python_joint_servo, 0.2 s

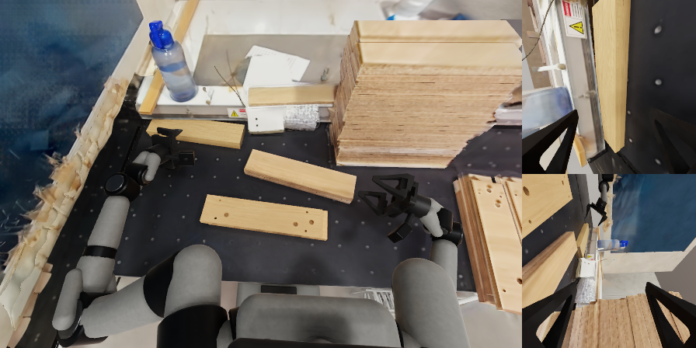R joints 25 30 33 -118 12 -82 -66, 326 -192 185, 37 93 5, -1 -5 100, 86. L joints 19 64 27 -116 -19 -15 -37, 511 371 102, 79 -27 -55, -56 6 -83, 89. Camera 43 61 738, 49 4 -87, 5 -100 -2
right.servo_j([0.442, 0.516, 0.571, -2.068, 0.216, -1.434, -1.149])
right.gripper.move(0.086)
left.servo_j([0.331, 1.122, 0.472, -2.020, -0.335, -0.266, -0.639])
left.gripper.move(0.089)

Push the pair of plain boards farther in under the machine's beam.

finish()
